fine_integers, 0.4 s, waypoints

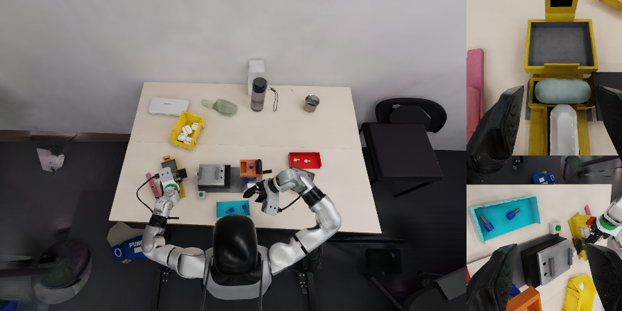R 206 -59 231, -17 65 -74, 13 76 64, 56. L 366 287 58, 75 23 -62, 29 -96 -1, 58. Camera 2 0 1058, 41 0 -91, -4 -100 -2
20579,-5912,23084,-943,-27468,-10158,5572,36565,28658,5847,-26840,-3849,-12896,5841

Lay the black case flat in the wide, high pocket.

20465,-5912,22927,-966,-27311,-10169,5640,36647,24773,10437,-25427,-1243,-14270,5798
